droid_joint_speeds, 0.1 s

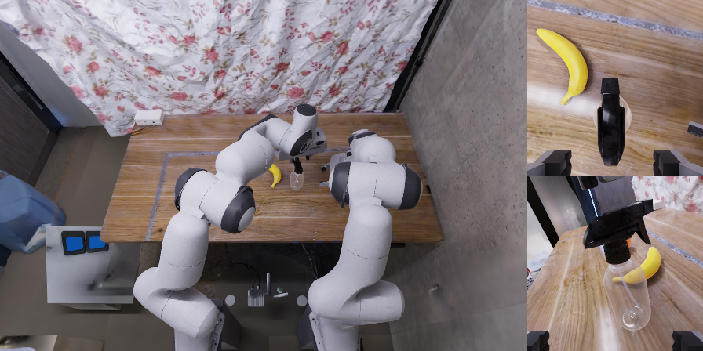R joints -3 31 -14 -117 69 104 -88, 540 -252 127, 6 86 -51, 95 -20 -23, 78. L joints -31 33 -5 -90 3 123 -4, 569 -148 219, -1 0 -100, 22 -98 0, 54. Camera -154 -18 1248, 53 2 -85, -1 -100 -2

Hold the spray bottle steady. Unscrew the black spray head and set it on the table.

[-0.11, 0.18, 0.14, 0.06, 0.31, -0.05, -0.52, 0.00, 0.04, 0.00, -0.01, -0.01, 0.00, 0.00, 0.01, 0.29]
